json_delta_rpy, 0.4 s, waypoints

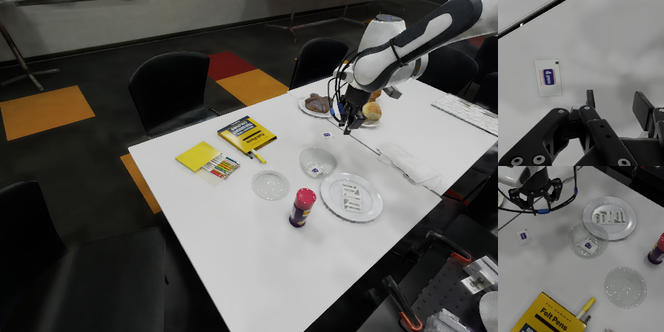R 596 -190 101, -1 -3 -100, -87 50 -1, 44. Camera 249 528 618, 53 -45 -72, -59 -80 7

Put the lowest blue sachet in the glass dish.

{"arm": {"position": {"x": 74.0, "y": -36.4, "z": -40.3}, "rotation": {"roll": 1.9, "pitch": -0.1, "yaw": 6.9}}}
